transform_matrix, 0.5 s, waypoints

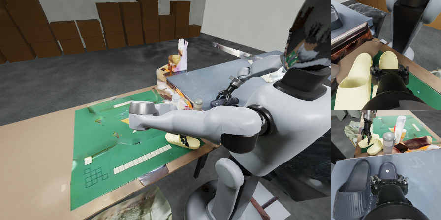R 467 -307 135, 11 55 -83, 98 -19 0, 85. L 311 85 28, -44 -36 -82, -63 78 0, 81. Camera -138 544 850, 67 -37 -64, -49 -87 0
right matrix: 0.160 0.982 0.105 0.467 0.813 -0.191 0.550 -0.307 0.560 -0.002 -0.829 0.135; gripper: 0.085
left matrix: -0.641 -0.631 -0.436 0.311 -0.519 0.775 -0.360 0.085 0.566 -0.004 -0.825 0.028; gripper: 0.081

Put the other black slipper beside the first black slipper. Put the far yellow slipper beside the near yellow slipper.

right matrix: 0.159 0.982 0.105 0.470 0.814 -0.191 0.549 -0.306 0.559 -0.002 -0.829 0.128; gripper: 0.102
left matrix: -0.644 -0.629 -0.436 0.312 -0.519 0.778 -0.355 0.086 0.563 -0.002 -0.827 0.017; gripper: 0.102
